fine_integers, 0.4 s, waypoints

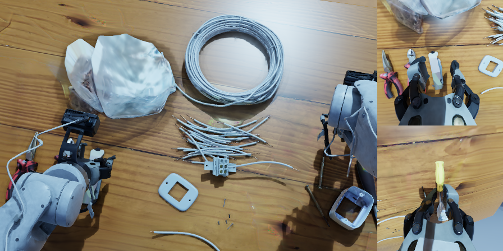R 558 -295 70, 17 -28 -95, -15 -96 25, 13. L 422 262 64, 55 -5 -83, -5 -100 3, 54. Camera 188 19 1029, 33 6 -94, 16 -99 0
55827,-29490,7042,28525,-1896,2702,1345,42196,26235,6409,29681,-657,8896,5441

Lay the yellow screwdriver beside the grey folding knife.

53071,-23922,13986,31015,-4562,-501,0,42239,20759,11202,25547,-3412,12886,5454
